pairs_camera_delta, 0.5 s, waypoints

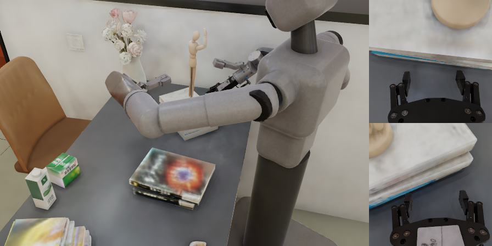R 116 -114 1531, -78 55 29, -12 -59 79, 70. L -82 -30 1409, 52 37 77, 61 48 -64, 70. Camera 892, 0 -80 -60

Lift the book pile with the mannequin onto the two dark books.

R: position x=-4 y=+22 z=+18 rotation rx=+0.4 ry=+0.3 rz=-4.9 | L: position x=+3 y=+22 z=+20 rotation rx=+0.5 ry=+4.1 rz=+2.1
